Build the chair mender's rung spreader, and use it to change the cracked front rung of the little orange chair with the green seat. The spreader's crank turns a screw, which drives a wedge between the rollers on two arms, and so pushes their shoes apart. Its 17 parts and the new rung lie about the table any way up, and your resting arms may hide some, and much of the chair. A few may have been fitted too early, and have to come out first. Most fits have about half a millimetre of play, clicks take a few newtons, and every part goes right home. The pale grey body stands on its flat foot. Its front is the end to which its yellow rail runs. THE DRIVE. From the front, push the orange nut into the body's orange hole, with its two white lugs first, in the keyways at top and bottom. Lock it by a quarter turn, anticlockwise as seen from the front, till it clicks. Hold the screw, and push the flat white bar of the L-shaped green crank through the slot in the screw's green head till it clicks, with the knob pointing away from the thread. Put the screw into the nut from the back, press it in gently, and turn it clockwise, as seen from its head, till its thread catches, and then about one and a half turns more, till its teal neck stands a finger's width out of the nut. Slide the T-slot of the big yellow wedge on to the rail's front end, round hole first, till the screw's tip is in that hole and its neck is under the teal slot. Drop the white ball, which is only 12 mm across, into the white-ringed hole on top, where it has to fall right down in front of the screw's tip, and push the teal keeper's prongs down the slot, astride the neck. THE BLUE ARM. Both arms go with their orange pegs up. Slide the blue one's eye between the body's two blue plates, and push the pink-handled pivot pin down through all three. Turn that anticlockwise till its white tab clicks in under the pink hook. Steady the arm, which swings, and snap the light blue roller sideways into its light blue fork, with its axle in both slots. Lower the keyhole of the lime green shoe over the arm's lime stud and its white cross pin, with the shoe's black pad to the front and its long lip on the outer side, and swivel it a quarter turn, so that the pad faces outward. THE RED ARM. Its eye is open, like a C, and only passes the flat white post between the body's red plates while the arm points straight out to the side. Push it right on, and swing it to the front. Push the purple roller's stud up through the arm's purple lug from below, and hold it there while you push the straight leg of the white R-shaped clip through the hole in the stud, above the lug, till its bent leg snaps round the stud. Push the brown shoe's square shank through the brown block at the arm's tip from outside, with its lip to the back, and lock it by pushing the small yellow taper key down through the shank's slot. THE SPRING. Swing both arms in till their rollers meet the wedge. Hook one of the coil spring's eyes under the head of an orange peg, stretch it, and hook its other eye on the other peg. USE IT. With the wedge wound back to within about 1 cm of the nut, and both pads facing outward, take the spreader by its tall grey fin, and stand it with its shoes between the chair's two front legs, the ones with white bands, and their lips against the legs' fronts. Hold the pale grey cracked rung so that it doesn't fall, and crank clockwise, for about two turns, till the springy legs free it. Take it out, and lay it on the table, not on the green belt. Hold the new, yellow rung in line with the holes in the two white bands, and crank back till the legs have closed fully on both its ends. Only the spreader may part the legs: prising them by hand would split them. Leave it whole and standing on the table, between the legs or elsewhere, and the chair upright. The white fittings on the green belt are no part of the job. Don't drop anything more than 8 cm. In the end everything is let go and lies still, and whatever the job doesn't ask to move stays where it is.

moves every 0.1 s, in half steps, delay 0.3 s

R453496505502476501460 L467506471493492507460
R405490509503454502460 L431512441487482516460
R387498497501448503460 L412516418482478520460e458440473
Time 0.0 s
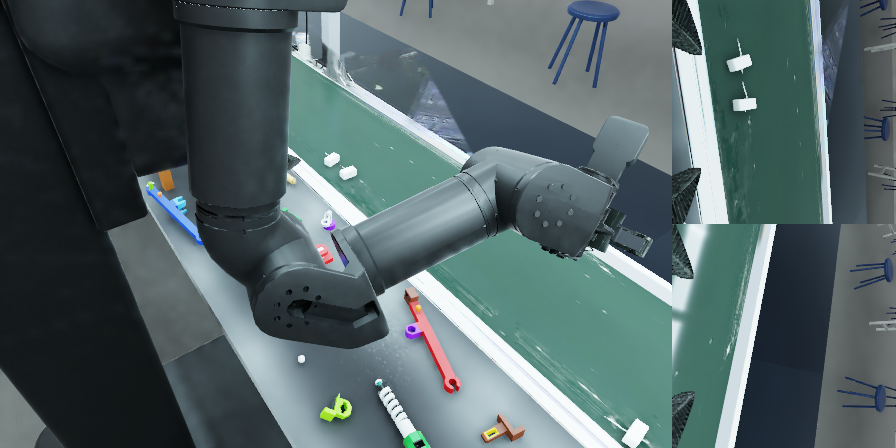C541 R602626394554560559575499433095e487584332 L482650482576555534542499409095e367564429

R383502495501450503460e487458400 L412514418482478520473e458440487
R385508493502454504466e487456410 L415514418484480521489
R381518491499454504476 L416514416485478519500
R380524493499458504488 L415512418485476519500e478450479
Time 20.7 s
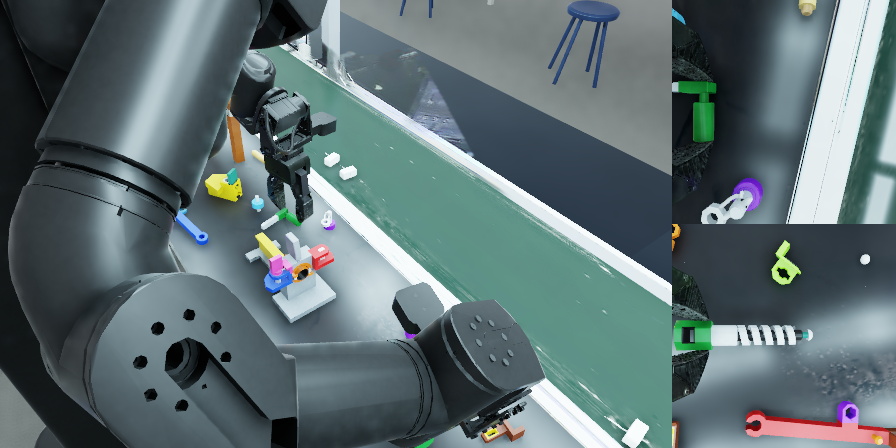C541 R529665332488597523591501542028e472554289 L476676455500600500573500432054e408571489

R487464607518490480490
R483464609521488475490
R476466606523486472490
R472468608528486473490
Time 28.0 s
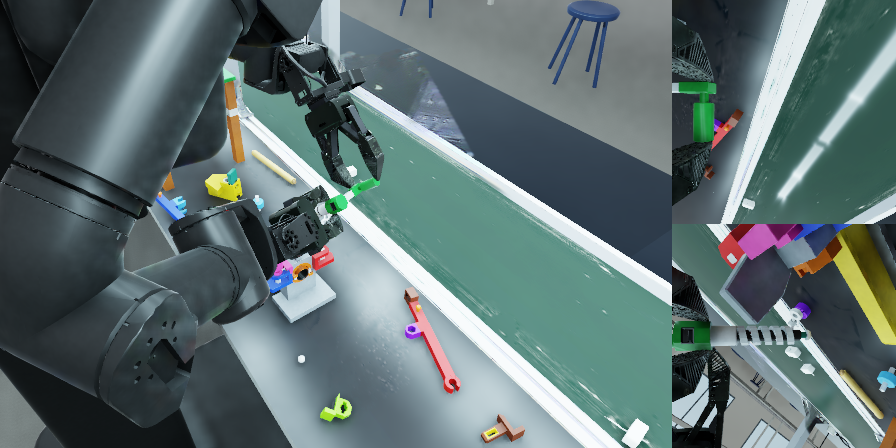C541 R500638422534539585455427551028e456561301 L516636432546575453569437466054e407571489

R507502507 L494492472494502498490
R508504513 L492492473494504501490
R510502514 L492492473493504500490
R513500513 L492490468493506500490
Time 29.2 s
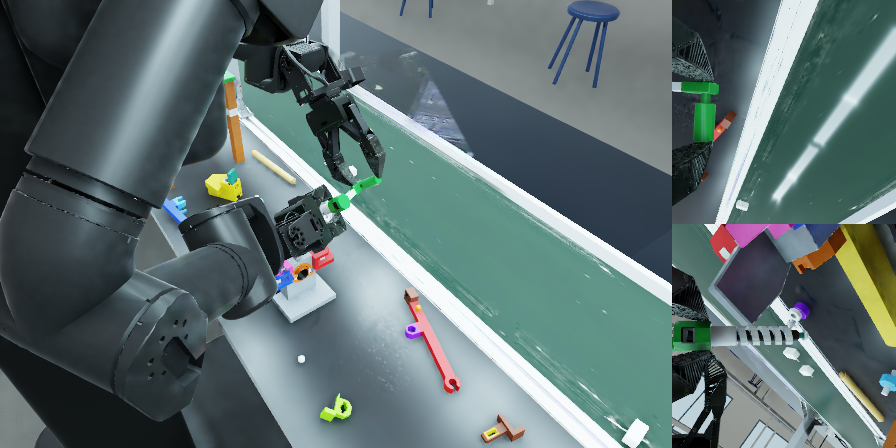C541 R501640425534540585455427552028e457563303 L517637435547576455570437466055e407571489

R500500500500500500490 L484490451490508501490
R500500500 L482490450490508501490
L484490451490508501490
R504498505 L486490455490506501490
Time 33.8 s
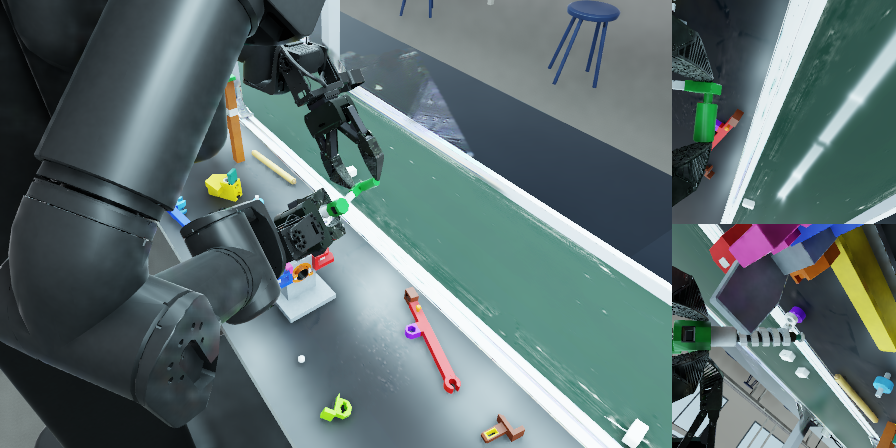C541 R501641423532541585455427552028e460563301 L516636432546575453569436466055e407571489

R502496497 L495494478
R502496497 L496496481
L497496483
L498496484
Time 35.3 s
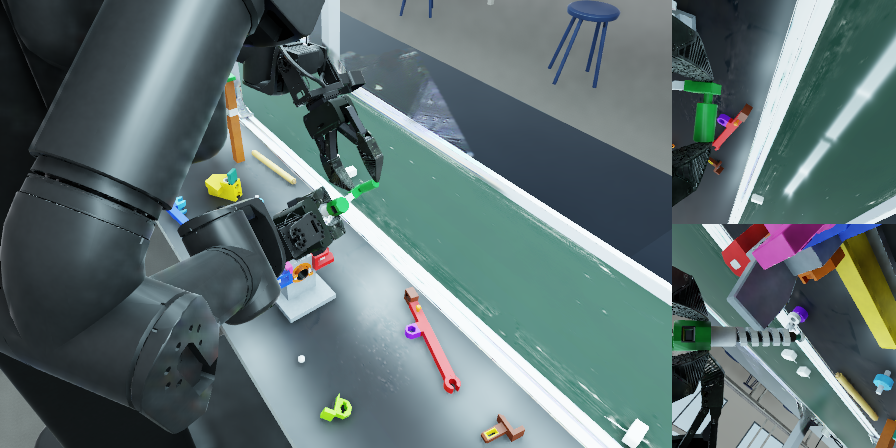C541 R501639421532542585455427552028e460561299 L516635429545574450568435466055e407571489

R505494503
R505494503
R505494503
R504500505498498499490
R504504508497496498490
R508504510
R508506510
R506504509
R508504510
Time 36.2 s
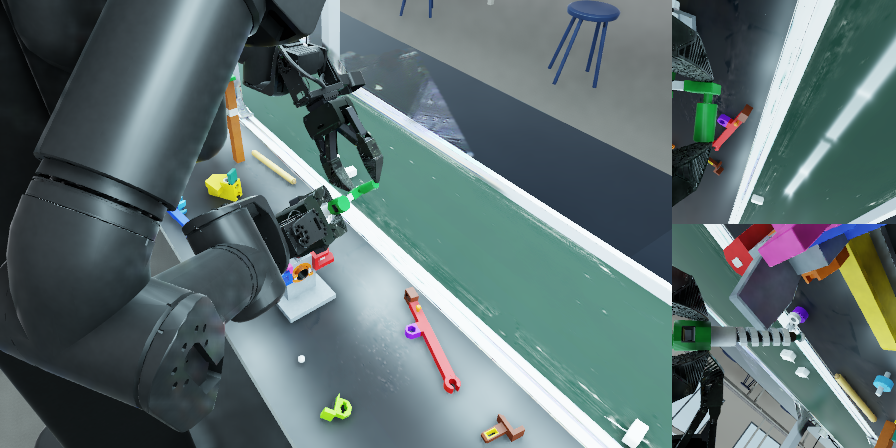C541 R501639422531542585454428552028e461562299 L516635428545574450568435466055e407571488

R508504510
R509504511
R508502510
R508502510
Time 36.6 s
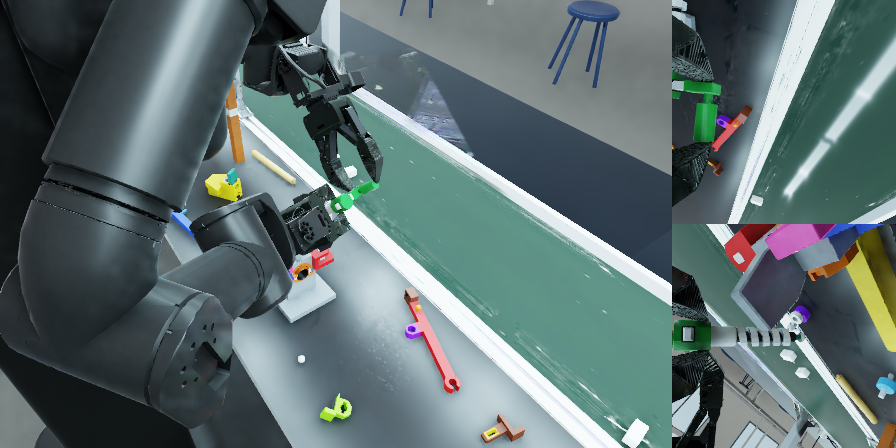C541 R503639424531543585454428552028e462563300 L516636429545574450568435466055e407571488

R508504510
R509504511
R506502506
R503502502 L498498496
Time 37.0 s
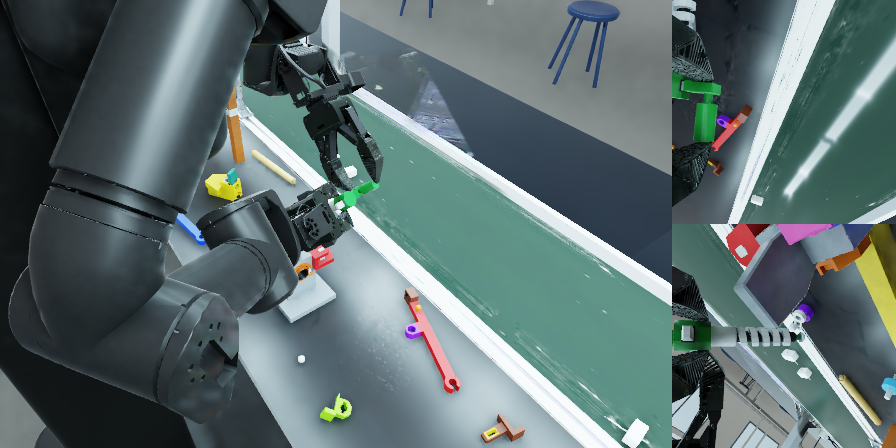C541 R504639426531543585454428552028e463565302 L516635429545574450568435466055e407571488

R500500500 L496498495
L496498495
L497498493
L497498493
L498498496500500500517
L498498499501500498517
L486476515501500498515
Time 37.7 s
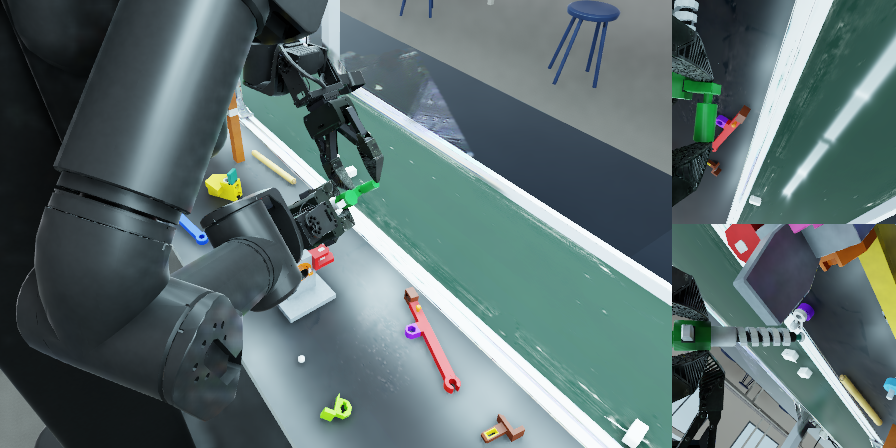C541 R505640427530543585454428552028e463565302 L516636429545574451569435466055e407571489

R495506497 L477454538501498498507
R495508497 L474442547502500497500
R495506497 L474442547503502495500
R497504498 L468464527514520478462
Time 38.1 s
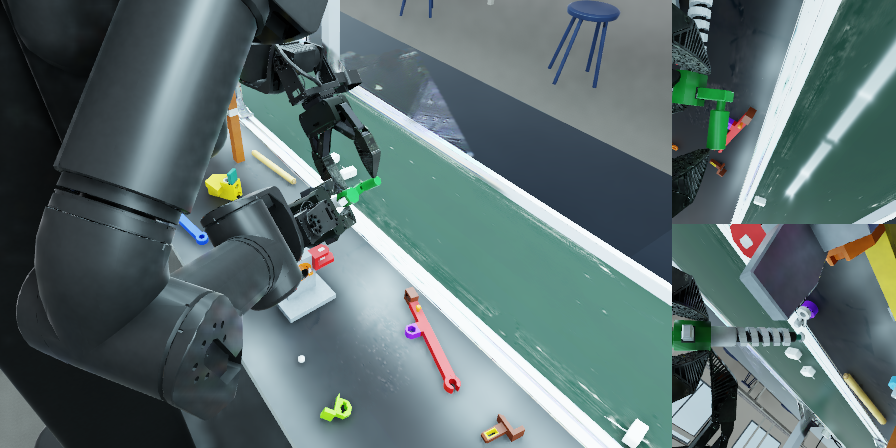C541 R505639428531542585454428552028e463565302 L513633429545574450569436466070e405569490

L464486507524538460462
R538484501486504529490 L457508489527548455468
R577466500471510555490 L457518481528550454486
R608434489472512553490 L458522473526550453495
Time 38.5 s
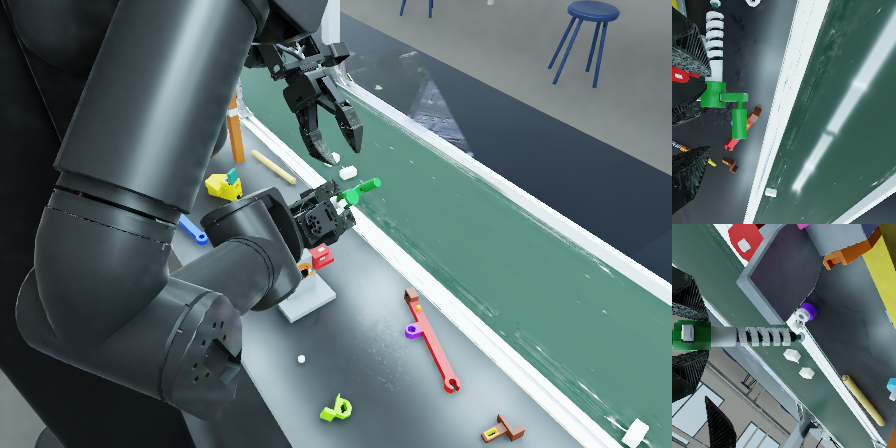C541 R505639427531542585454428552028e464566302 L506625435547572449557431455056e398561496

R601444471470516552490 L459522471526550453500
R576470432466520547490 L458522465526550453500
R558482411466522540490 L459522464526548450500e470494487
R530502396468524538490 L457522460524548449500e469496485
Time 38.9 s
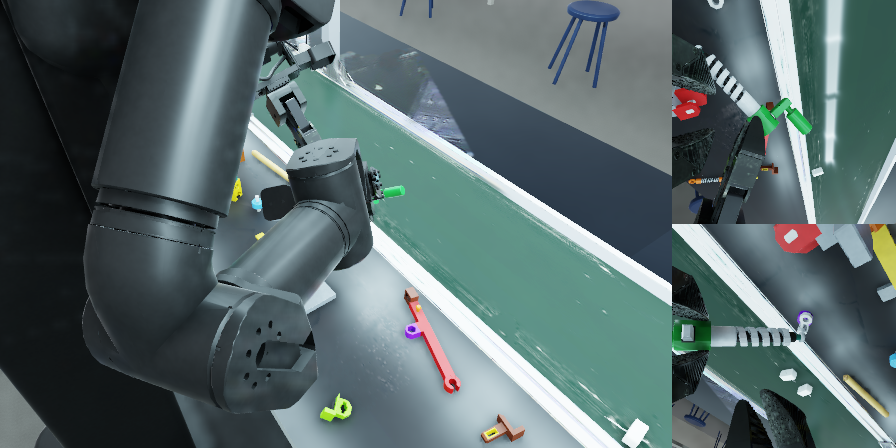C541 R516636424515569571489430570028e474568301 L497629430552565445510431428033e393555499

R520508393471528536490 L454524458525546452500
R500520390474532533490 L454528458527546451500
R490526391475534531490 L453530455529546449500
R469538398475538534490e461474479 L453534452529544449500
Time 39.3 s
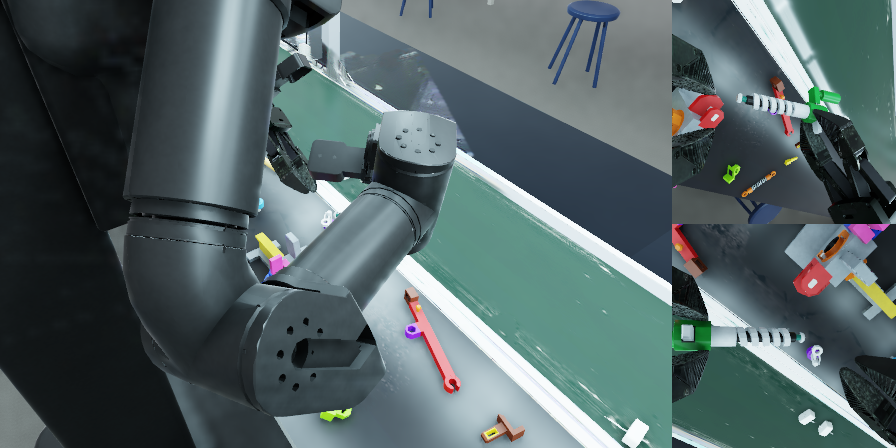C541 R524634405499586551522450584028e481567300 L489634423554557438459453422033e388554497

R463544404477540535490 L455534449529544449500
R446560426481538540490 L472522470516526472500
R438574445483538541490 L494506491503508492500
R430582468486536543490 L507496504
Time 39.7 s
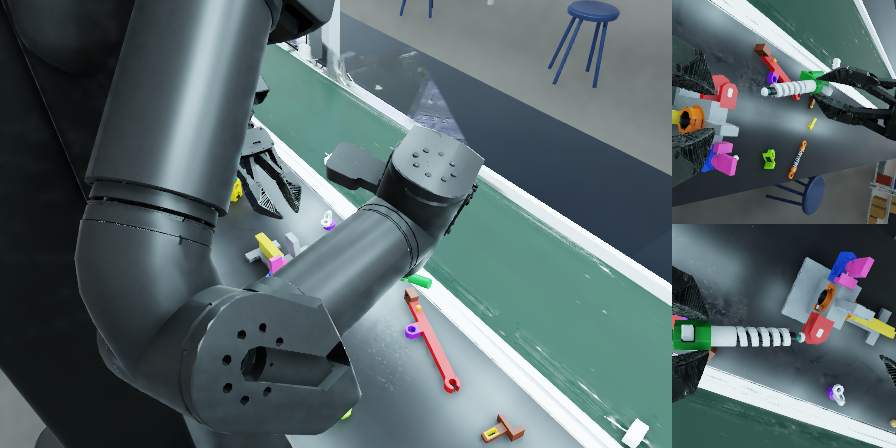C541 R521640384489593536553474581028e476563296 L480640414553552432424492435033e385556494

R426582482490534544490 L507496504
R458548494496520524490 L507498504
R488514500500506507490 L507498504
L507496504
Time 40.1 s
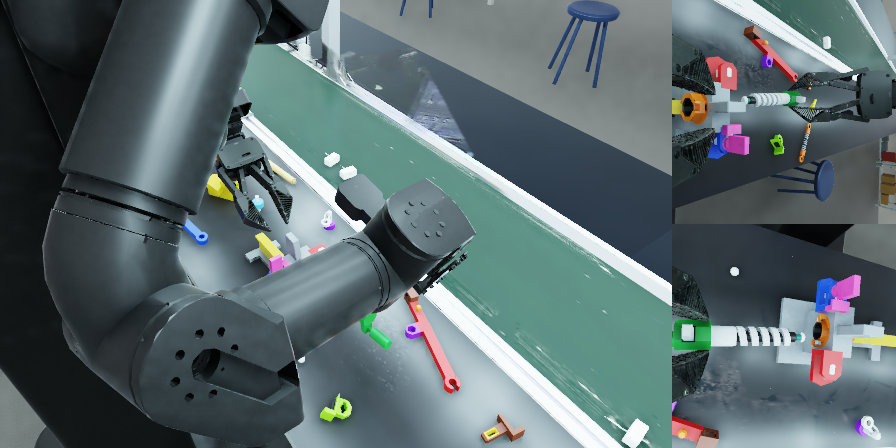C541 R510653374473591530574500567028e470564299 L477642410551550430419500441033e385557493

L505498503
L503498502
hold
hold
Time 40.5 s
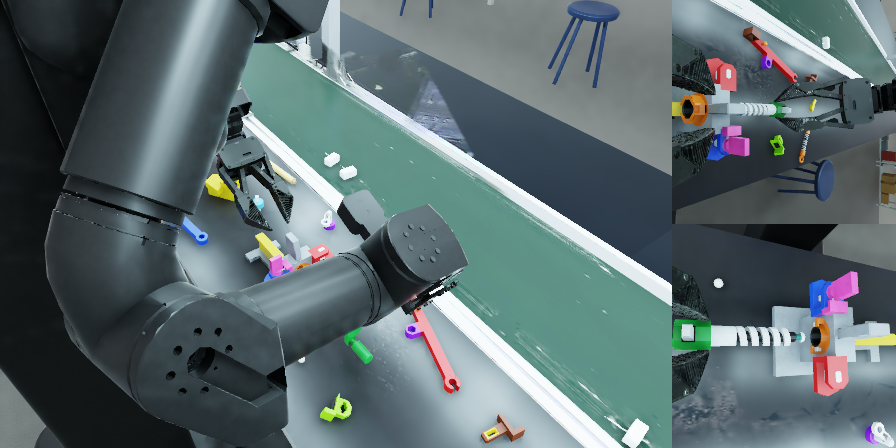C541 R505659373466588531579509561028e468566301 L477642411551550430419501441033e385557493

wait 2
R496500502 L509506489
R494502506 L517512482501498503500
R492502509 L517514478
R492500509 L509510482
R495498508 L507510486
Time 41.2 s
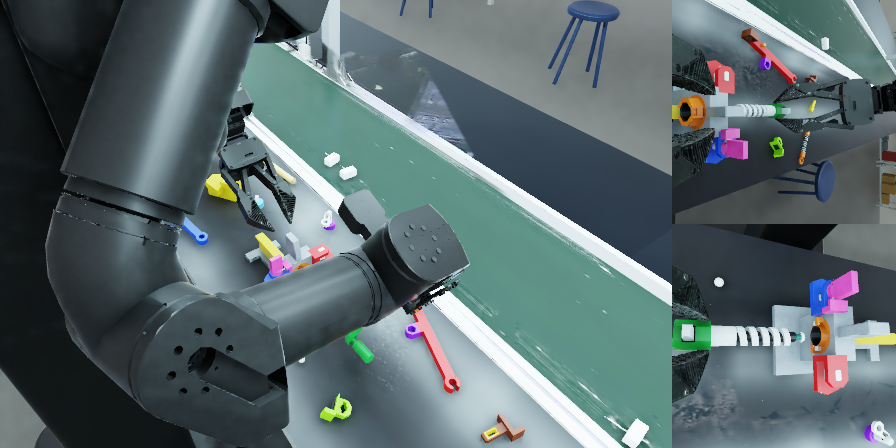C541 R505659373466588532579509561028e468566301 L479643410551550431419501441033e386558492

R494500506 L505510489
R494500506 L504510486
R494500506 L503510488
R493500507 L503510488
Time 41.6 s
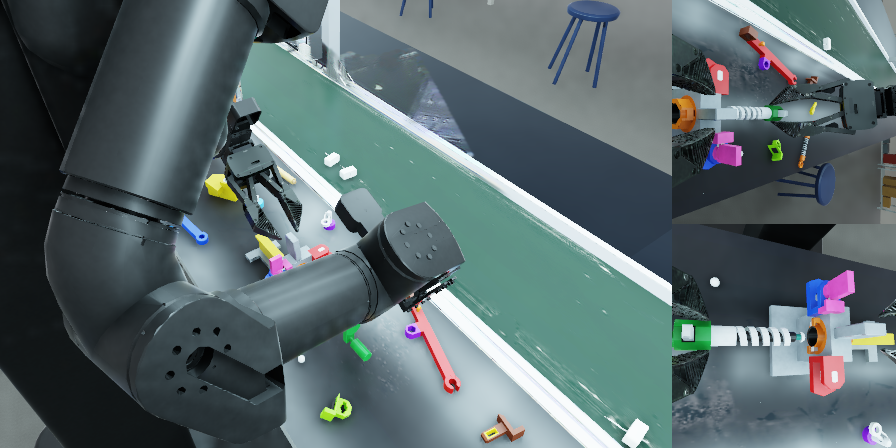C541 R504659374466588532579509561028e468566302 L481644407552551431420501440033e387562490

R494500506 L504508491
R495500504 L502506494
R496500502 L498504496
R496500502 L497504498500500500467
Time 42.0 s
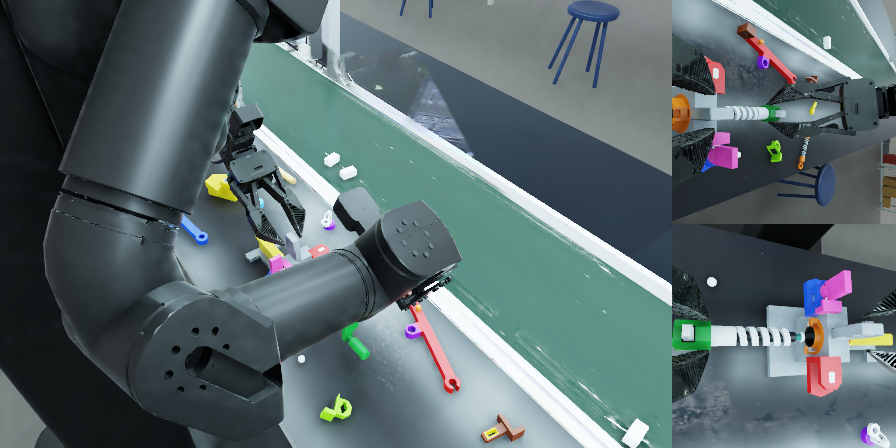C541 R503659375466588532579509561028e467567302 L483646405552551431420501440033e388564488

L498502496500500500467
L498502496499500502476
L500500500500500500488
L500500500500500500488
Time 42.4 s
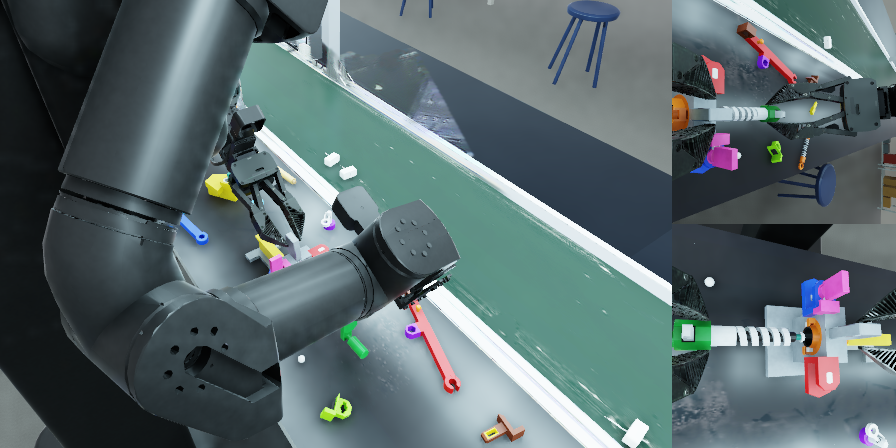C541 R503659375466588532579509561028e467567302 L483646405551551431420501441018e389564488

L500500500500500500488
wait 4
R497500505
R493500510
R492500512
R493500510
R494498513
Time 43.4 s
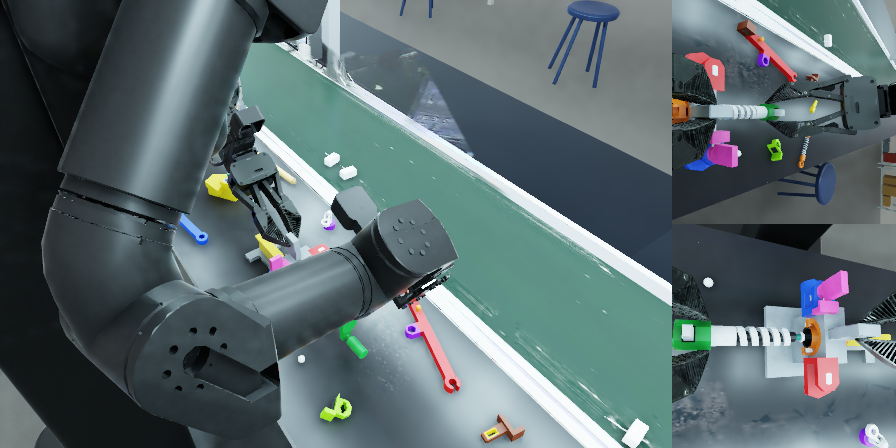C541 R502659376466589531579509561028e467567303 L483646404551551431419500441012e389564488

R495498511
R494498513
R492500512e508500496
R492500512e511500495
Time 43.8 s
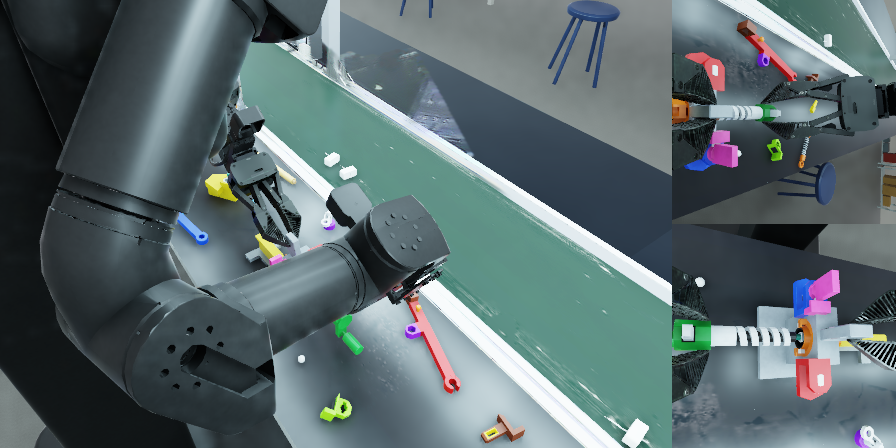C541 R501659378466588532579509561028e466567303 L483646404551551431419500441012e389564488

R495500508
R495498511
R495498511
R493498514
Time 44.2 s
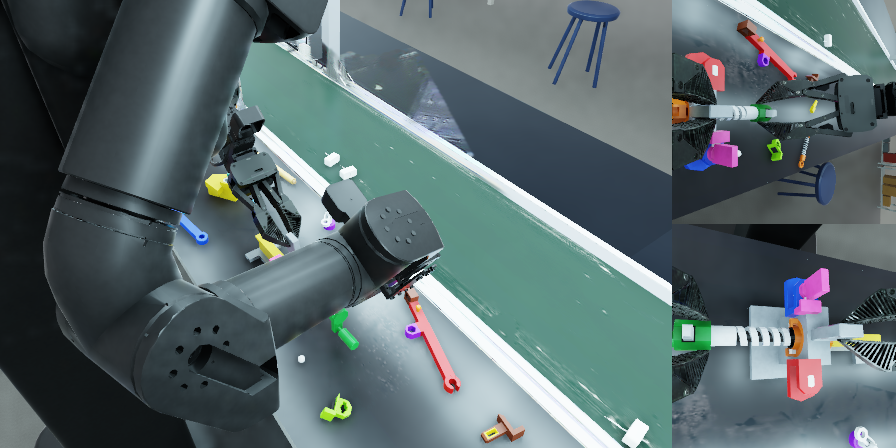C541 R499659380466588532579509560028e466567303 L483646404551551431419500441012e389564488

R500500500500500500490
R500500500
hold
hold
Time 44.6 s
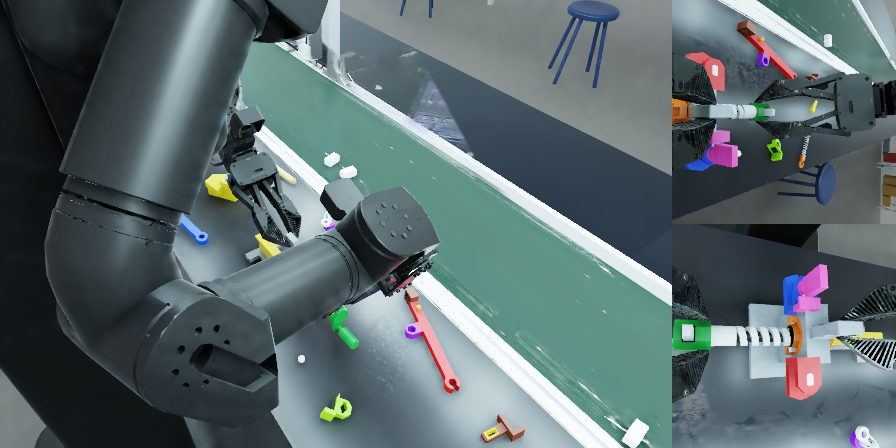C541 R499659380467589531579509560028e466568304 L483646404551551431419500441012e389564488

hold
R496500507
R492500512
R492498512
R500500500500500500490
hold
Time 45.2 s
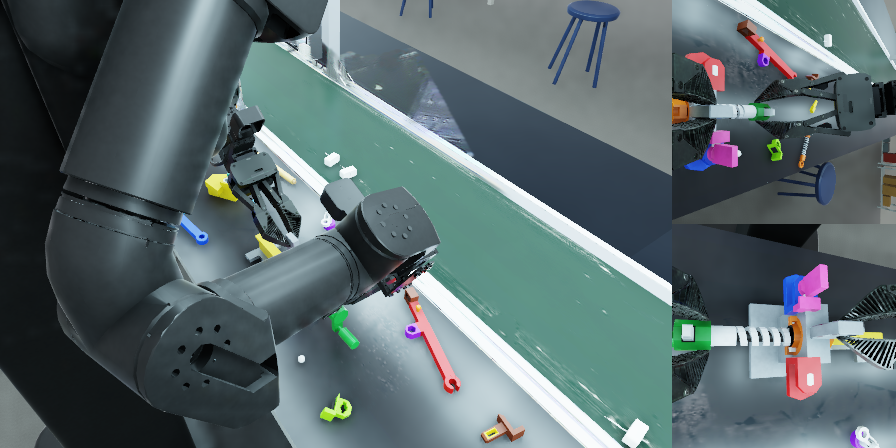C541 R499660380467589530579509560028e466568304 L483646404551551431419500441012e389564488

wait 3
R501494498
R503490495
R503492495
R504498493
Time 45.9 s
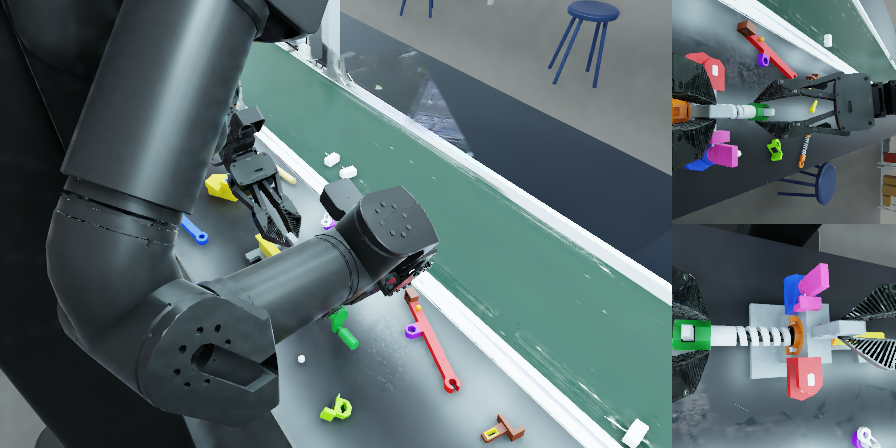C541 R499660380467589530579509560028e466568304 L483646404551551431419500441012e389564488

R502500494
R503500495
hold
hold
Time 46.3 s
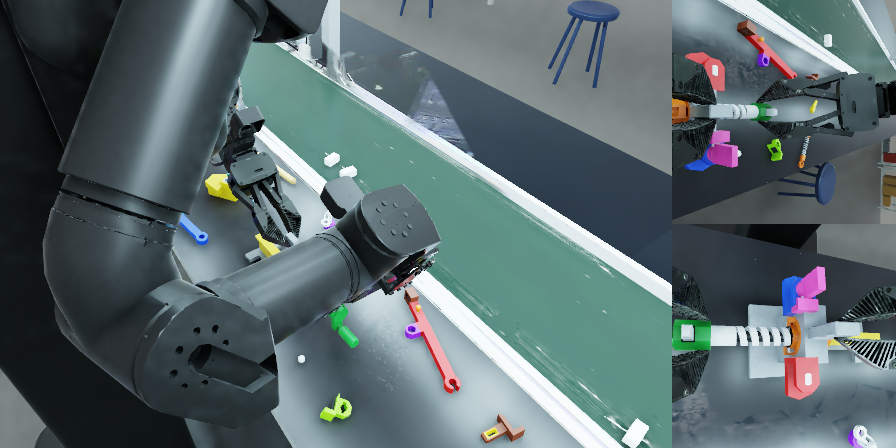C541 R499658380466589531579509560028e466567303 L483646404551551431419500441012e389564488

hold
R499502502
R497502505
R493502510
R491500513
R490500515
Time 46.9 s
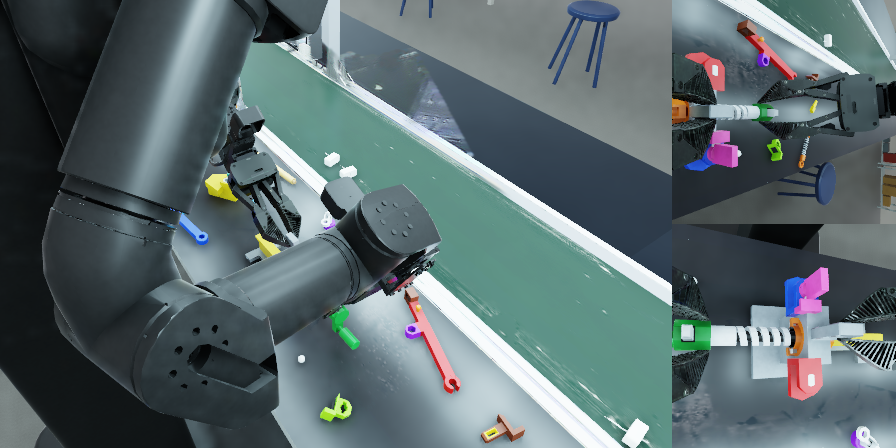C541 R499659379467589530579509560028e466567303 L483646404551551431419500441012e389564488

R489500517
R491500513e508500498
R492498512e509500497
R492498512
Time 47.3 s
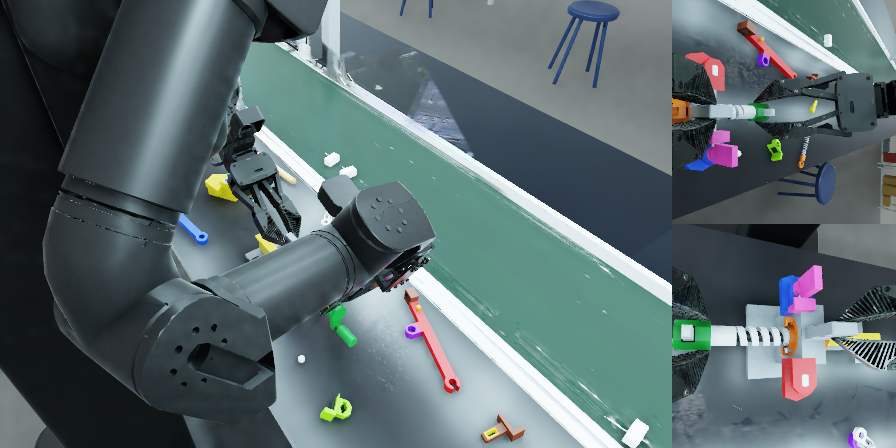C541 R498659381467589530579509560028e465568304 L483646404551551431419500441012e389564488

R492500512
R491500513
R491500513
R491498513
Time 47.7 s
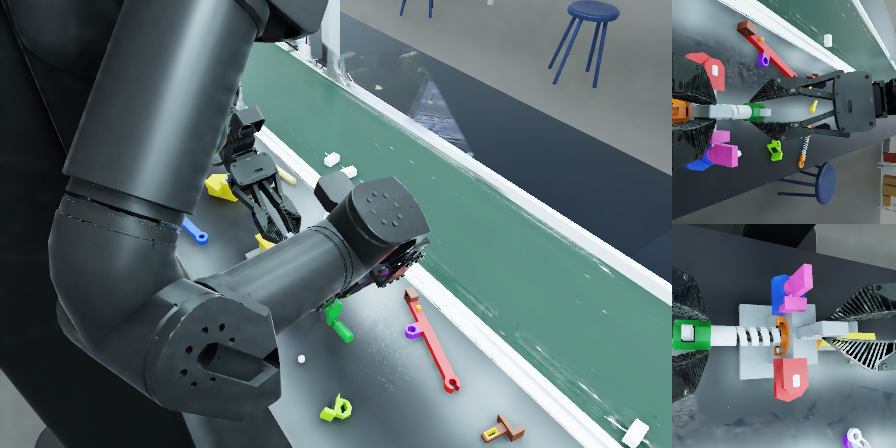C541 R497659383467589530579509560028e466568304 L483646404551551431419500441012e389564488

R491498513
R488498514e508502498
R490500512e509500497
R496500507
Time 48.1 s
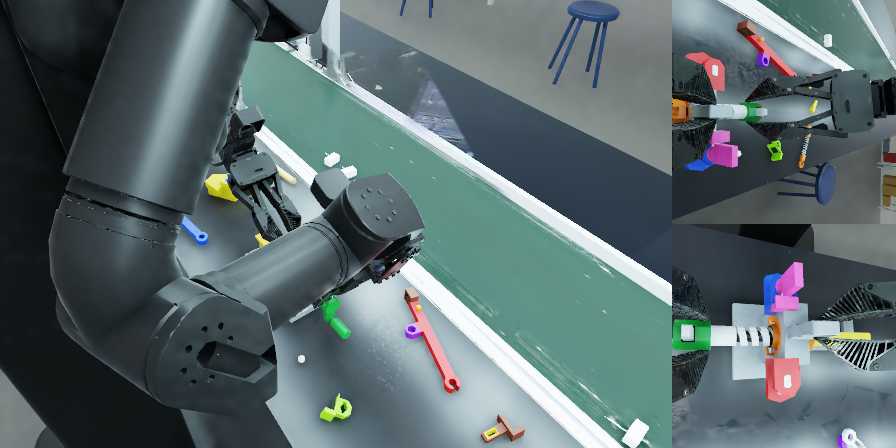C541 R496659385467589530579509560028e466568305 L483646404551551431419500441012e389564488

R500500500
hold
hold
hold
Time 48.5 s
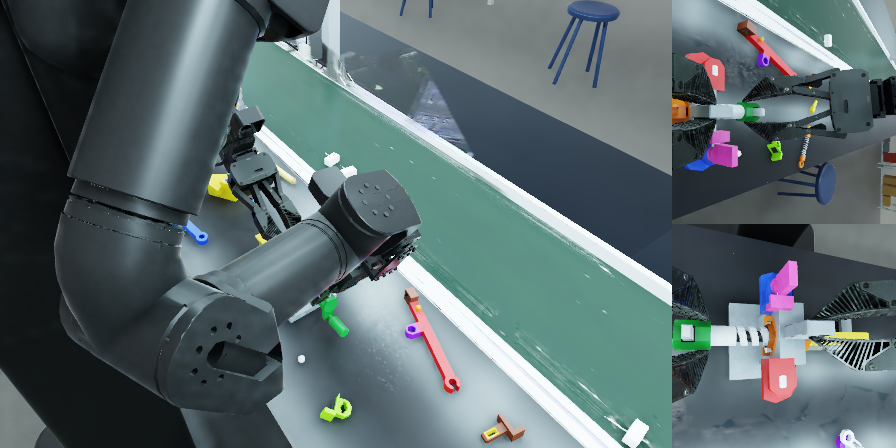C541 R495659386467590530579509560028e467568305 L483646404551551431419500441012e389564488

hold
R499500502498500499516
R499500502498500499516
R499500502500500500515
R500500500500500500507
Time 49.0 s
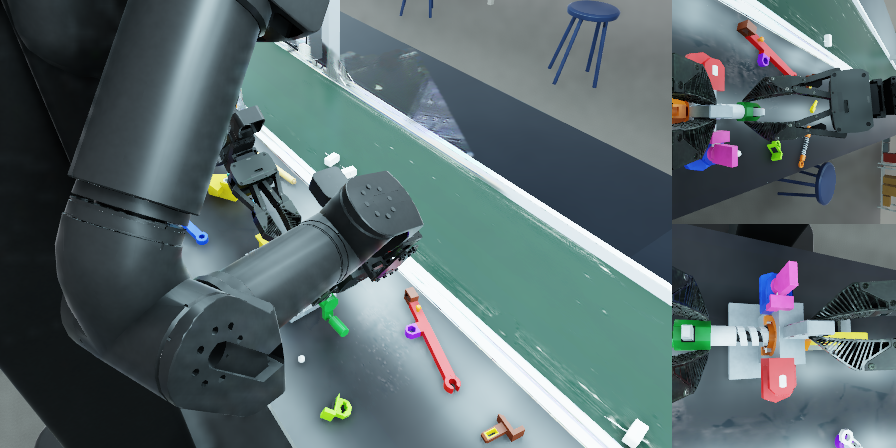C541 R495659386467589530579509560028e467568304 L483646404551551431419500441012e389564488

hold
hold
hold
hold
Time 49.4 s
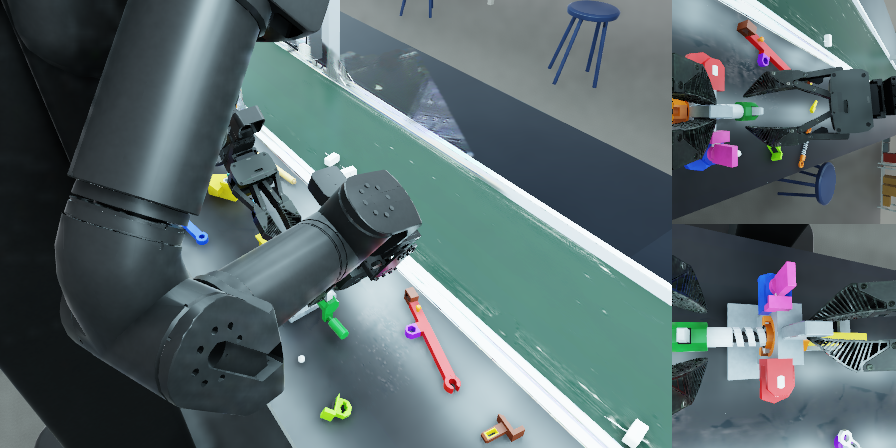C541 R495659386467589530579509560043e467568304 L483646404551551431419500441012e389564488

R511472491
R522444481
R532460462515502510490
R536488445530504520490
R548548424536506514492
